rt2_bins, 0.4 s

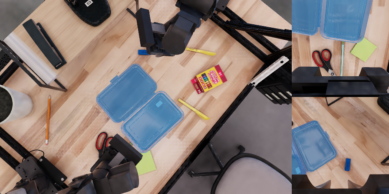R -19 -162 106, 34 46 -82, 76 -65 -5, 41. L -146 240 102, -1 -17 -99, -100 0 1, 30. Camera -113 19 723, 3 -5 -100, -76 -64 1

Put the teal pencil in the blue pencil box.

0 131 125 118 124 130 114 115 123 135 118 139 128 129 154
